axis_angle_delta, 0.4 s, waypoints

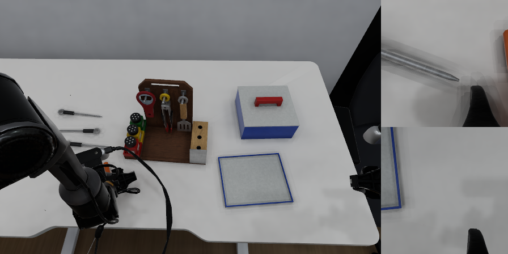R 206 -353 157, 33 0 -94, -1 -100 0, 36. L 263 209 13, 55 24 -80, 40 -92 -1, 40. Camera 9 -10 634, 56 1 -83, 2 -100 0

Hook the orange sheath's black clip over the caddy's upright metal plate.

right position: 0.0 0.0 0.0; rotation: 0.09 0.67 0.74 0.1; gripper: 3.7
left position: 0.6 -0.4 0.3; rotation: -0.17 -0.98 -0.02 1.4; gripper: 0.0
